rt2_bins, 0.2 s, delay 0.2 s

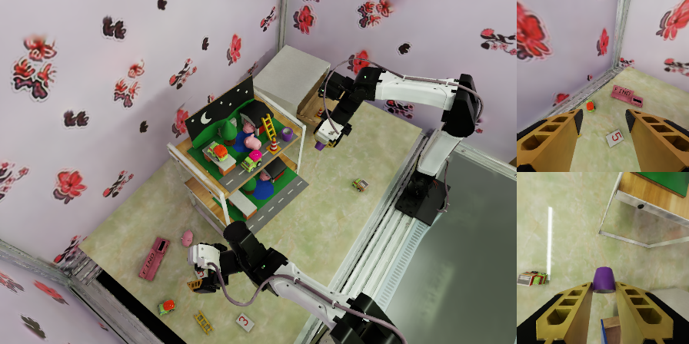R 327 -185 167, 17 40 -90, 98 5 21, 27. L 385 370 181, 69 61 -39, 67 -74 2, 58. Camera 119 448 1024, 31 -42 -86, -81 -59 0

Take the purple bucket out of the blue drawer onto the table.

0 112 146 98 155 140 137 208 125 136 90 131 134 143 95
